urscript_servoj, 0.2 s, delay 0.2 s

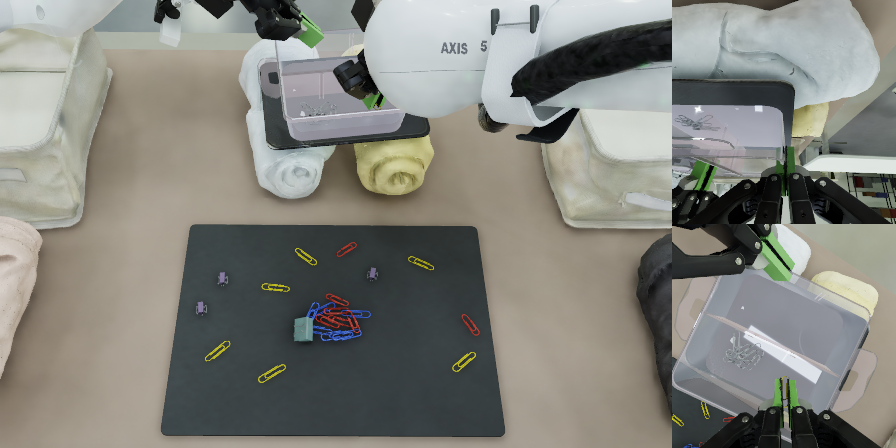R joints 21 12 11 -112 -3 141 2, 571 -47 137, 28 19 -94, 56 -83 0, 7. L joints -14 30 -8 -87 -43 129 -94, 670 28 136, 5 -63 -77, 99 12 -4, 3. Camera 1 0 701, 57 -1 -82, 0 -100 1
servoj([0.3734, 0.2084, 0.1925, -1.9489, -0.0587, 2.4644, 0.0366]) # right
rq_move(235) # right
servoj([-0.2496, 0.5258, -0.1423, -1.5270, -0.7577, 2.2431, -1.6348]) # left
rq_move(246) # left

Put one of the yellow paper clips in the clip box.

servoj([0.3750, 0.2075, 0.1938, -1.9484, -0.0549, 2.4685, 0.0335]) # right
rq_move(255) # right
rq_move(255) # left
